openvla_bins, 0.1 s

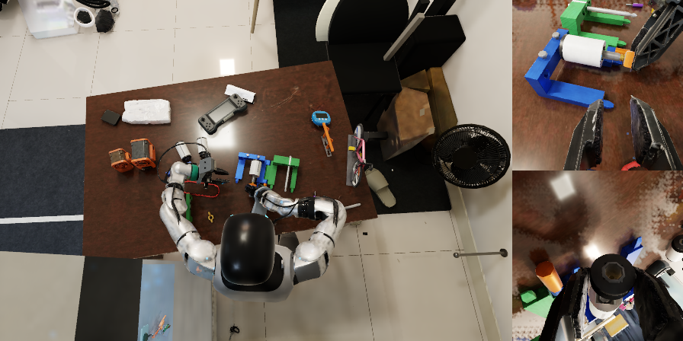R -14 67 1066, -40 -21 89, -84 -31 -45, 36. L -110 26 1050, 92 14 37, -3 95 -31, 26. Camera 1078, -1 -31 -95

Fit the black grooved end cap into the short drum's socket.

129 127 128 128 128 128 0 128 128 128 128 128 128 86
